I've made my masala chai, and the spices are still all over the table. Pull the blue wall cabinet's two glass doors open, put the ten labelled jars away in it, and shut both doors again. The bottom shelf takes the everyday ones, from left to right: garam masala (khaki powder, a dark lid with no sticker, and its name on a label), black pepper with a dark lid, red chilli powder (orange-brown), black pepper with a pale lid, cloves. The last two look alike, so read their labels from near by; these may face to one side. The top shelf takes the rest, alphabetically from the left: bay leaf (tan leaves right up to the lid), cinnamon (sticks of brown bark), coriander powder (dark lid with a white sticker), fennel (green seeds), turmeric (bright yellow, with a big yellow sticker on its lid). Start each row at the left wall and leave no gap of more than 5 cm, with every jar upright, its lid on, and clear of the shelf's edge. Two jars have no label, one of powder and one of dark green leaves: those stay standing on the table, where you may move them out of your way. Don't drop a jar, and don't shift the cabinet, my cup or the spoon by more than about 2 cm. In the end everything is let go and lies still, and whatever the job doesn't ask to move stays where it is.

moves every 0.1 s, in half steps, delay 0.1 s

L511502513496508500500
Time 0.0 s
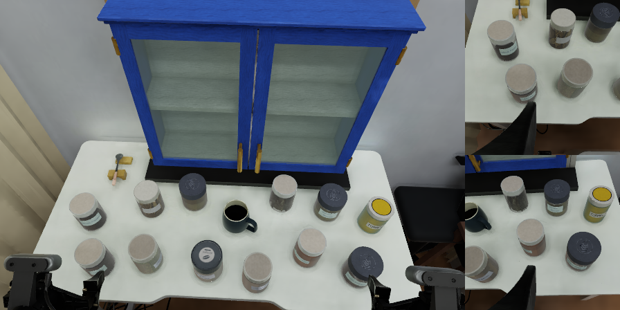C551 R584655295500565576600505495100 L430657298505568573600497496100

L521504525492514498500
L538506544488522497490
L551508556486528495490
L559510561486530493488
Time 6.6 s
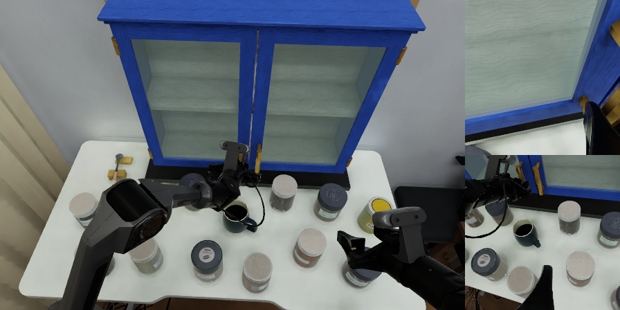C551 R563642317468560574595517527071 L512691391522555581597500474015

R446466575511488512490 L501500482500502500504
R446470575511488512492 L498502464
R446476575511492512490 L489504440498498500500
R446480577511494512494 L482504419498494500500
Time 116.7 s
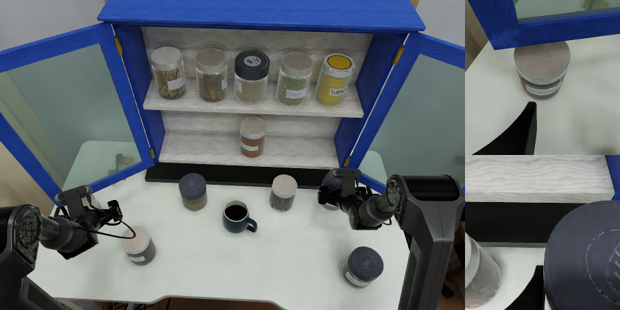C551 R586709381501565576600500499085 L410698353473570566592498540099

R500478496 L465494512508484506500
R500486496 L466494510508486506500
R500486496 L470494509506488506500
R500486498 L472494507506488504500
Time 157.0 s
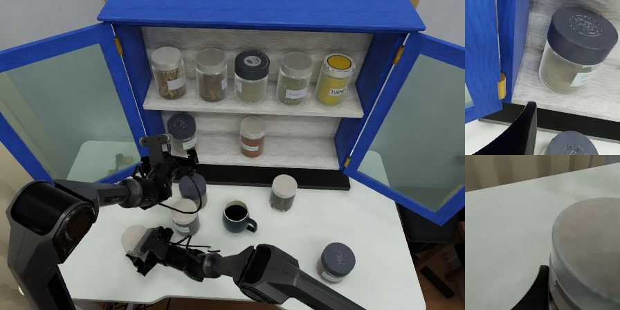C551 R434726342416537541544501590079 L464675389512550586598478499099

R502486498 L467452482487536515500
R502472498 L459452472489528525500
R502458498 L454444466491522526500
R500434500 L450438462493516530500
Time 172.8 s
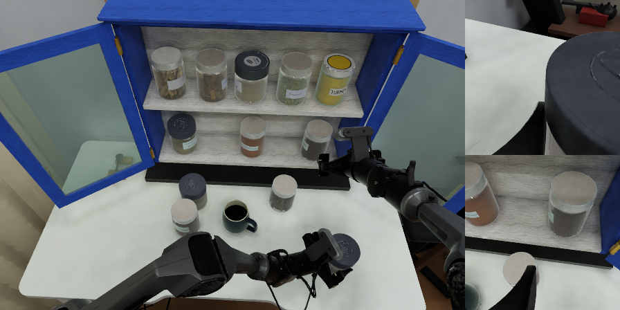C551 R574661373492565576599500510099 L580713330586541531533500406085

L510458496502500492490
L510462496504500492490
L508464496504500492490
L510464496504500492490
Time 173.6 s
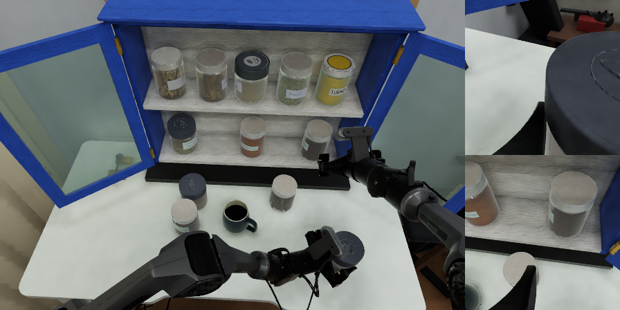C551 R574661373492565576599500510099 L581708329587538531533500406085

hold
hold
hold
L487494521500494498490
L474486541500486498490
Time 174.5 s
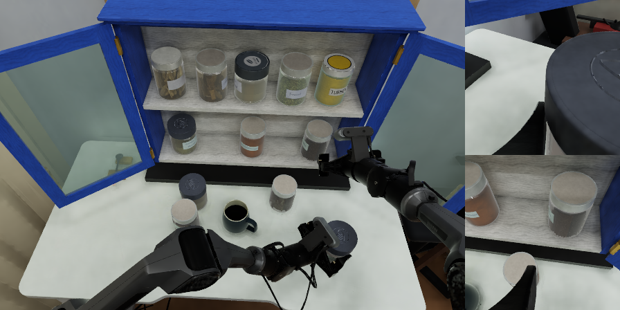C551 R574661373492565576599500510099 L575704339584536542545498411085

L448472579500472494490
L448474575500472494490
L444476575500472496490
L441476573500472496490
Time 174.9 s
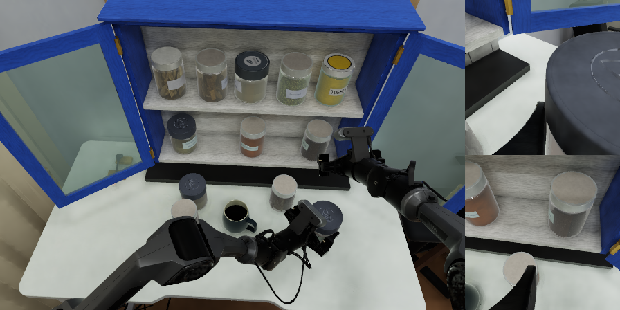C551 R574661373492565576599500510099 L567699351577533554559496419085

L437478571500472498490
L435478569500470498490
L431480565500470498490
L429482564500470498490
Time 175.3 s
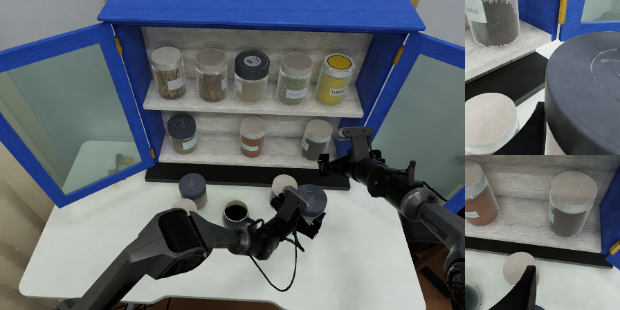C551 R574661373492565576599500510099 L558695361568532566571496430085

L427484560500472500490
L425484560500472500490
L423484556500472500490
L423484556500470500490
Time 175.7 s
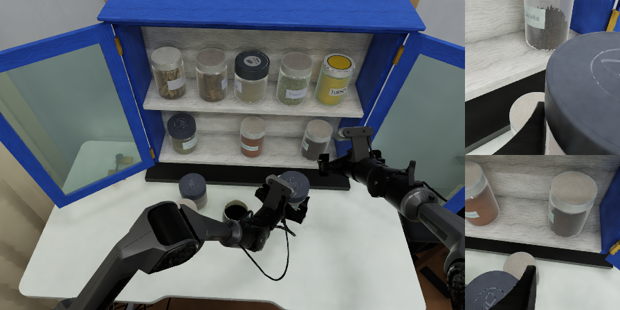C551 R574661373492565576599500510099 L546692370557532576581495442085

L420486552498470500490
L420488550498470502490
L416490546498472502490
L416490544498472502490
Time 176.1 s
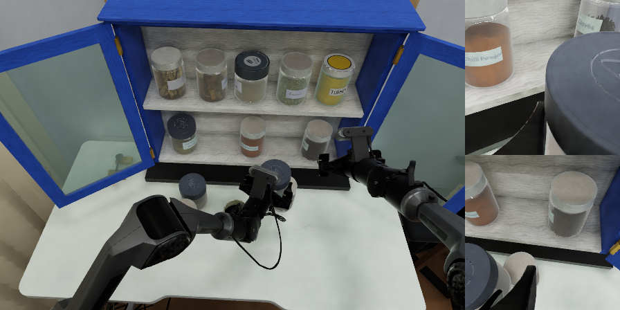C551 R574661373492565576599500510099 L534690378543532584590495456085

L414492538498472502490
L414492536498470504490
L411494530498470504490
L409496528496472504490
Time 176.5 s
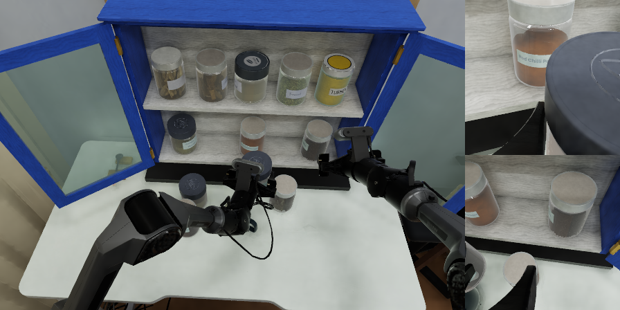C551 R574661373492565576599500510099 L520688383528533590596496472085

L409498524496472504490
L407498523496472504490
L409498522494472506490
L409500524494470506490
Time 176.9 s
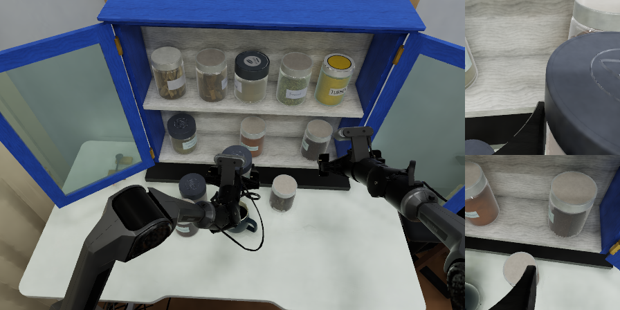C551 R574661373492565576599500510099 L506686387513535593599497487085

L420502540494474504490
L429506554496476504490
L453508570498484502490
L478510583498492500490
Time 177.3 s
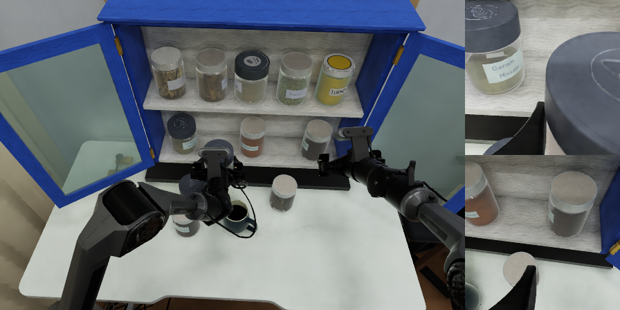C551 R574661373492565576599500510099 L493685394498536593600499503085

L494522584
L506530580
L509528554496504502490
L510526548496504502490
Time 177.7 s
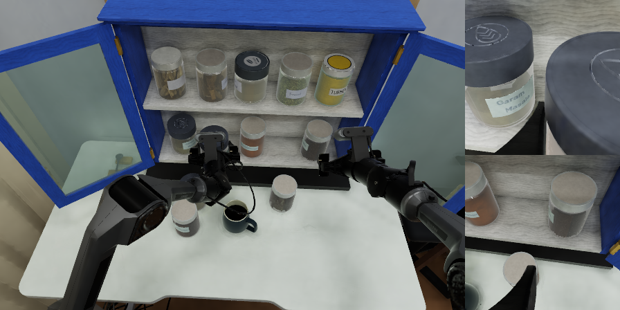C551 R574661373492565576599500510099 L492686407496536593600499505085

L510524544
L508522540
L506524536
L506524532
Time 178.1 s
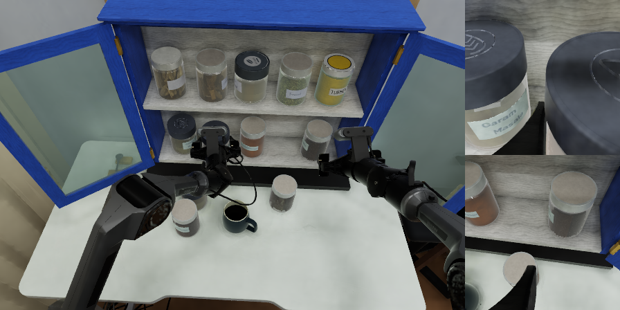C551 R574661373492565576599500510099 L493688412495536593600500505085

L507522530
L507520524
L505520522
L505520522
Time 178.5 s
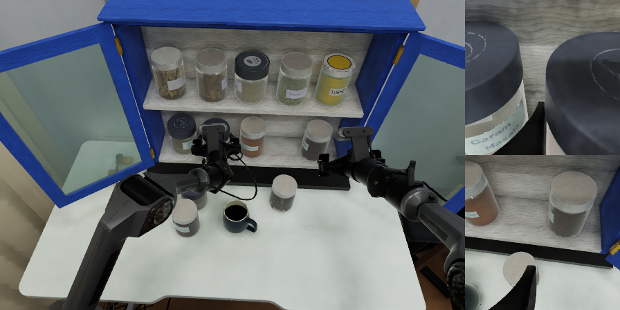C551 R574661373492565576599500510099 L493689416495536593600500505085

L507522522
L507522522
L507520516
L504516510
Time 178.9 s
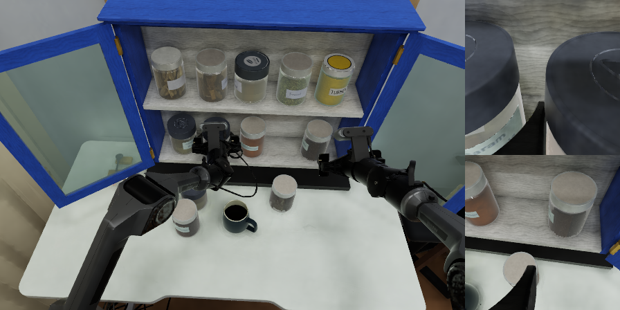C551 R574661373492565576599500510099 L493690418495536593600500505085

L504516506
L504516506
L504516506
L504516506
L504514504
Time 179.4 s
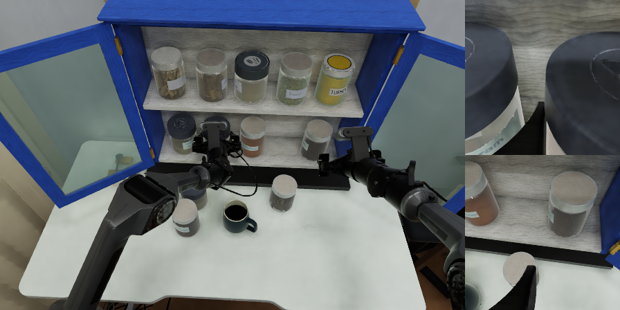C551 R574661373492565576599500510099 L493690419496536593600500505085

L504514502
L504514500
L504514498
L502512498
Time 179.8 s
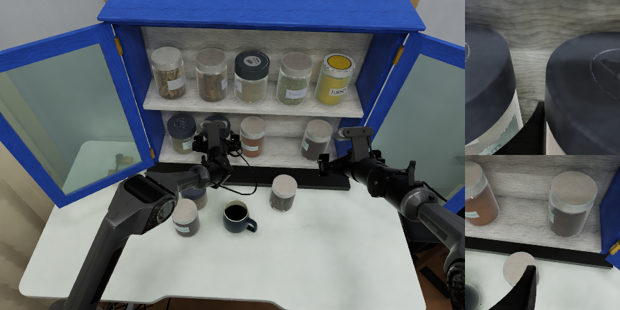C551 R574661373492565576599500510099 L493690420496536593600500504085

L502512498
L502512498
L500510498
L500510498
L500508498
L500508498
L500508498
L500506498
L500506498
L500506498
L500506498
L502504498500500500514
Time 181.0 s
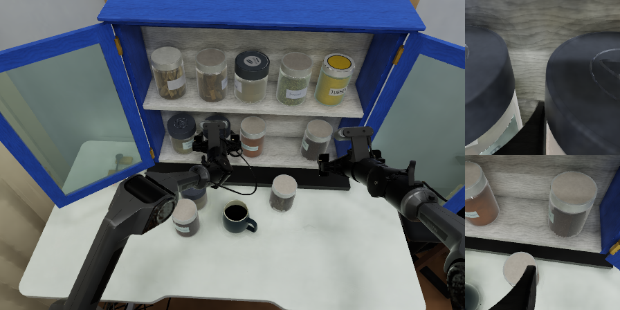C551 R574661373492565576599500510099 L493690420496536593600500504085

L504504500500500500511
L502500500500500500507
L498476504506498500500
L504460492508498498500
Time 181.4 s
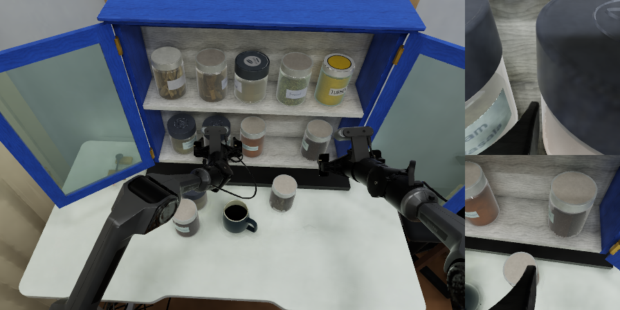C551 R574661373492565576599500510099 L494697419498540591600501502096

L509458478508498498500
L508456466508498500500
L508446462512498499500
L504438458514498499500
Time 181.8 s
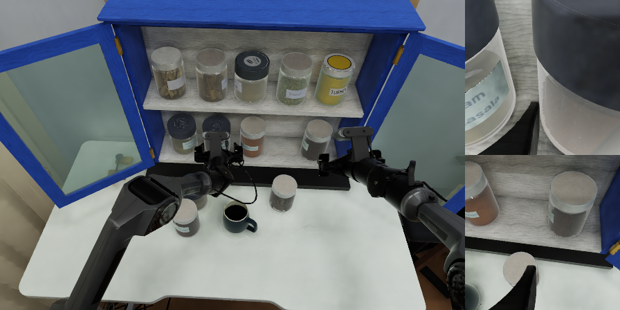C551 R574661373492565576599500510099 L495699413498543590600501501096

L500438456514498499500
L497436444514498497500
L497434434514498497500
L493428428514496495500
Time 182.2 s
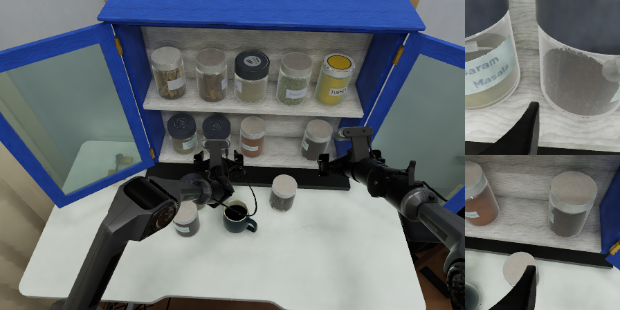C551 R574661373492565576599500510099 L495698403498543590600501501096

L489424428512494493500
L473416437507490488500
L461414444503486482500
L448412452501480476500
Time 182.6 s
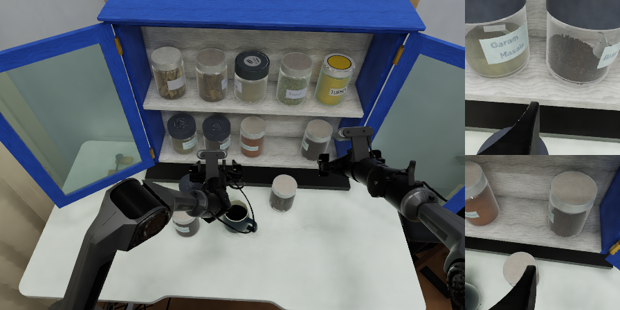C551 R574661373492565576599500510099 L492692391498545589600497504096

L444414455497478472500
L444418455494478468500
L442422455494480468500
L438426457494484468500
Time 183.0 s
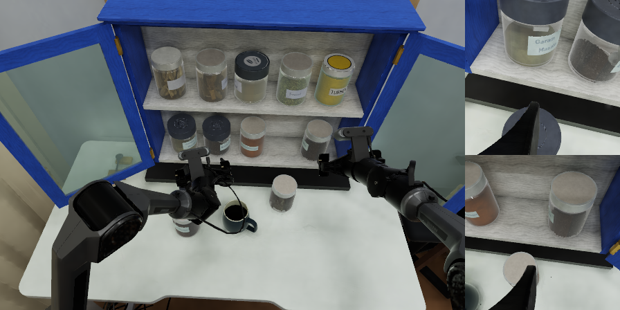C551 R574661373492565576599500510099 L484683383495550586597483515096

L436428459493488470500
L432428463493498472500
L432430465491504474500
R476506505502496502500 L430430465493512478500
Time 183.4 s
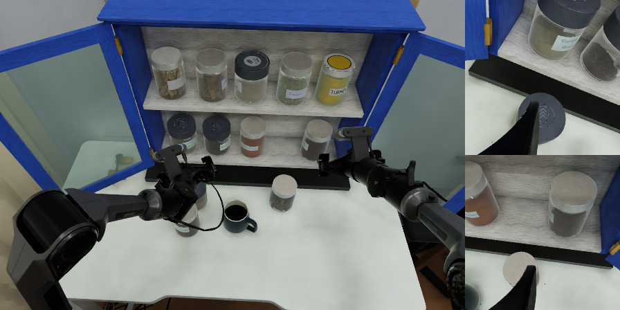C551 R574661373492565576599500510099 L474675376501558582593468521096

R454512510504492504500 L432430463497516480500
R441516515504492506500 L438424463503520484500
R439522519504492506500 L444418461509524488500
R445522519504494506500 L452418464514526491500
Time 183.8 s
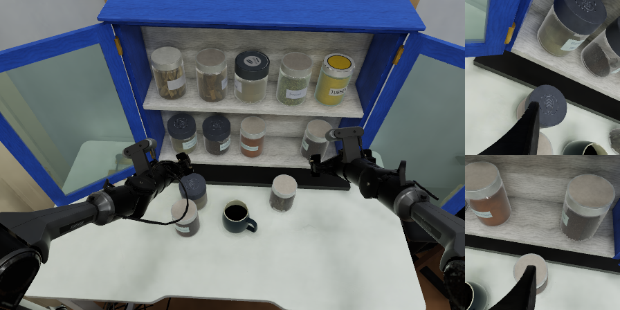C551 R566663375487563576599501516099 L463666370516560579589457515096

R445520519506496508500 L458416464520526497500
R445518519506496508500 L458412462524528501500
R445518519506496508500 L460412462526528505500
R443520519504496508500 L458412460528528509505
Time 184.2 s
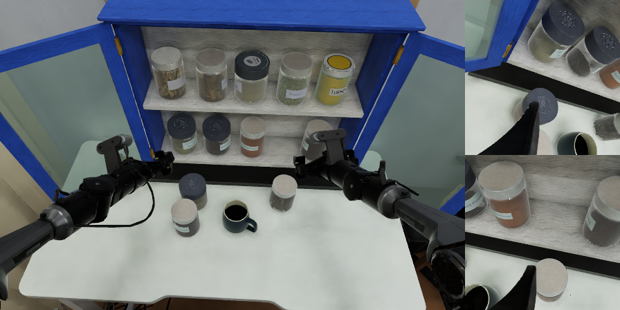C551 R557665377482561577598503520099 L456655365529553580588453499096

R441520517504496508500 L456414458529526515505
R447520515504496506500 L458420460527522515500
R443520513506496506500 L456424456527522523500
R438522511506496506500 L452426454529522529500
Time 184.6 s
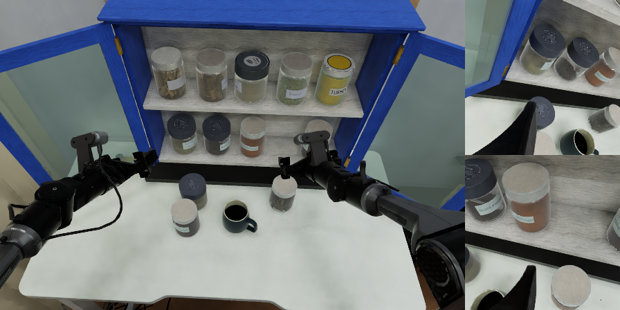C551 R547668378477559577597505524099 L449645360537546581589458483099

R446520511506498504500 L460434462527518527500
R442524507506496504500 L458430464528514533500
R434528503506494504500 L452424466528512537500
R424532498506494504500 L437428471526506539500
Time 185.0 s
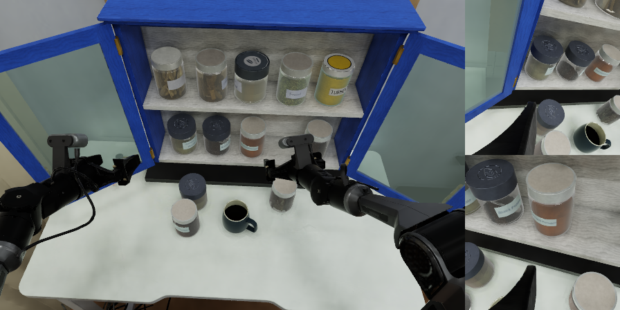C551 R537672379473556578596507528099 L441637354538542582592472472099

R420534494506494506500 L429438477522500537500
R422534492506494506500 L423450488518492531500
R425536490506494504500 L420456494515488527500
R425536486506496504500 L418460500513486523500
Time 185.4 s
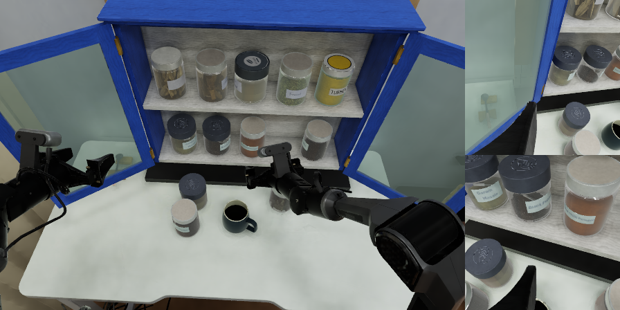C551 R523677377468554578594507534099 L428631352530542586595487473099

R427538482506496504500 L416466502511488521500
R427538480508496504500 L414468504509490520500
R429538477508496502500 L414468506509490520500
R431538473508496502500 L416466508509492518500
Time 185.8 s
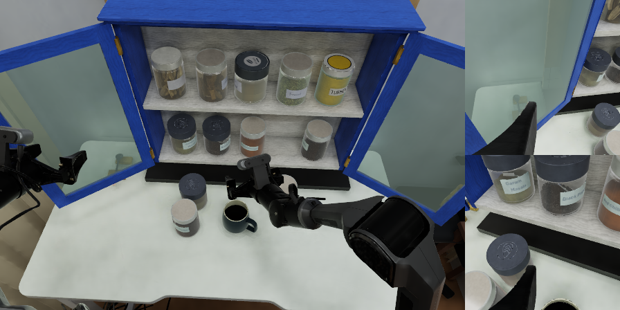C551 R511683373463551578592508538099 L414629353521543588598495479099

R433538471508496502500 L416464508509494518500
R436540465508496502500 L418464506511496517500
R438540463510496502500 L418464506511498517500
R442540457510496500500 L418464508511500519500
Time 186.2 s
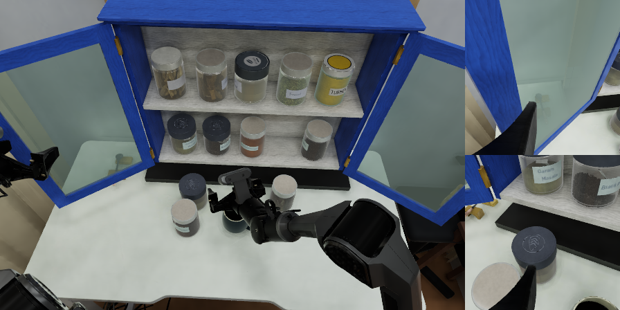C551 R499688367459548578590507543099 L399627354516543589598500482099

R446542455510496500500 L418464508511502519500
R450542452510496500500 L429472523511504519500
R452542450510496500500 L440478537511504517500
R470528467508498500500 L465480532511504513500
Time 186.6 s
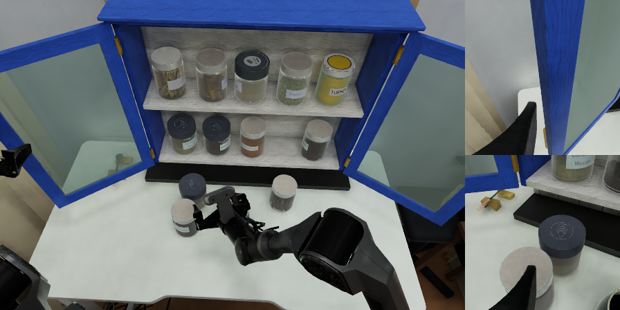C551 R489695358456544578588504547099 L386626356515542590598506480099

R474526469506500500500 L490488539509502512500
R477524471506500500500 L506492546508500510500
R477526471508500500500 L510494550508498510500
R485522479506500500500 L502488536508494510500
